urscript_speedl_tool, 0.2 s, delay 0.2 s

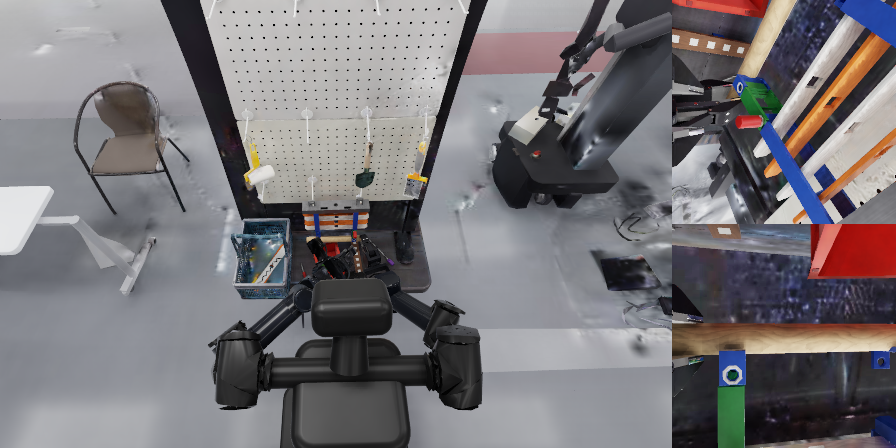R 101 1215 758, -31 1 95, 0 -100 1, 24. L 39 1121 648, 40 47 78, 73 -69 4, 25. Camera 1342, -1 82 57, 100 1 0

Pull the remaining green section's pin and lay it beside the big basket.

speedl(in_tool([0.000, 0.000, 0.000, 0.00, 0.00, 0.00]), a=5) # right
rq_move(255) # right
speedl(in_tool([0.012, 0.008, 0.031, -0.03, 0.01, -0.01]), a=5) # left
rq_move(194) # left
